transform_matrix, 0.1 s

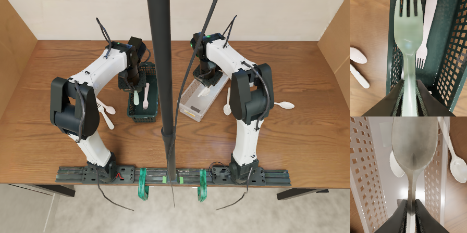R 361 -143 121, 9 -13 -99, -61 -79 5, 11. L 322 160 134, 14 4 -99, 13 -99 -3, 15. Camera -182 -16 838, 48 1 -88, 1 -100 -1
right matrix: 0.786 -0.611 0.090 0.361 -0.599 -0.790 -0.132 -0.143 0.152 0.050 -0.987 0.121; gripper: 0.011
left matrix: 0.982 0.126 0.139 0.322 0.121 -0.992 0.044 0.160 0.143 -0.027 -0.989 0.134; gripper: 0.015

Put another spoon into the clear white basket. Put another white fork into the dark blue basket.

right matrix: 0.824 -0.554 0.120 0.350 -0.545 -0.832 -0.100 -0.123 0.155 0.017 -0.988 0.112; gripper: 0.000
left matrix: 0.987 0.019 0.158 0.334 0.018 -1.000 0.012 0.136 0.158 -0.009 -0.987 0.118; gripper: 0.000
